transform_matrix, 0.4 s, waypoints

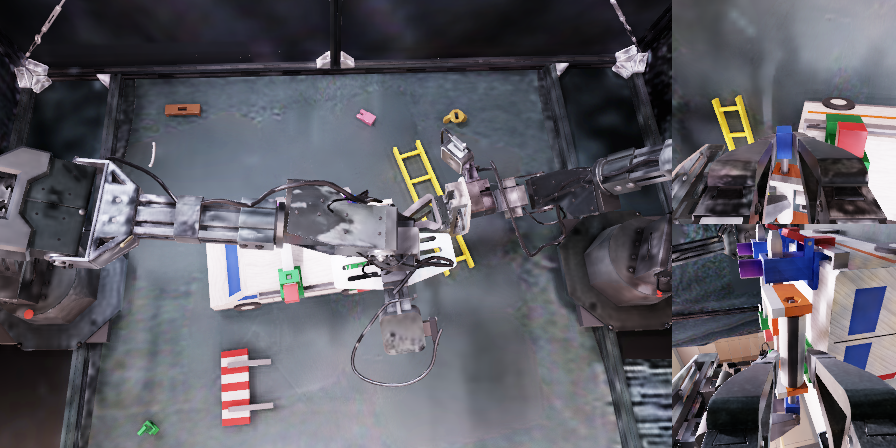R 42 -71 140, -12 97 -19, 2 -19 -98, 17. L -22 -71 144, 2 -19 -98, -11 97 -19, 12. Camera -188 29 822, 34 -2 -94, -3 -100 1
right matrix: 0.992 0.021 -0.122 0.042 0.124 -0.190 0.974 -0.071 -0.003 -0.982 -0.191 0.140; gripper: 0.017
left matrix: -0.994 -0.110 0.023 -0.022 -0.113 0.975 -0.193 -0.071 -0.001 -0.194 -0.981 0.144; gripper: 0.012

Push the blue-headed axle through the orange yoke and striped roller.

right matrix: 0.992 0.021 -0.121 0.042 0.123 -0.188 0.974 -0.071 -0.003 -0.982 -0.190 0.141; gripper: 0.016
left matrix: -0.992 -0.123 0.030 -0.009 -0.127 0.975 -0.182 -0.070 -0.007 -0.184 -0.983 0.143; gripper: 0.000
